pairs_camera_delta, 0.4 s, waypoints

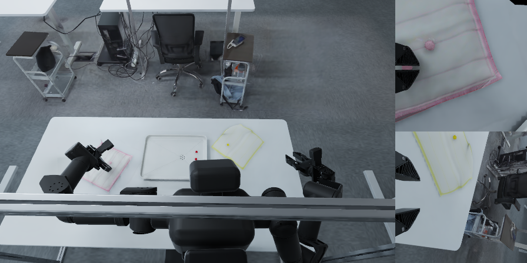R 496 127 1203, -29 -33 90, 93 -31 19, 41. L -517 217 1330, 14 44 89, 71 58 -40, 8. Camera 1246, -1 -55 -83

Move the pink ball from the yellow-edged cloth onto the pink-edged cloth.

R: position x=+0 y=+0 z=+0 grip=+1 | L: position x=-3 y=+4 z=+6 rotation rx=+0.1 ry=-0.4 rz=+0.2 grip=+18
